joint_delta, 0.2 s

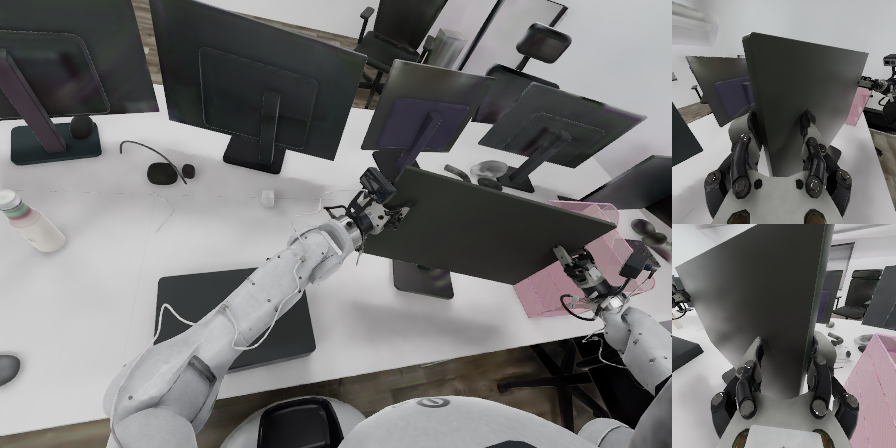R joints -142 -15 130 -66 -33 -54 -49, 394 -604 335, 90 41 17, 41 -91 -1, 59. L joints 39 -78 -33 -81 47 -10 7, 516 -149 361, 47 -86 22, -88 -48 1, 48. Camera 151 197 807, 52 -31 -80, -17 -95 26

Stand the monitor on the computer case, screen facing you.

R486456591416533500586460 L506539476419483513478458
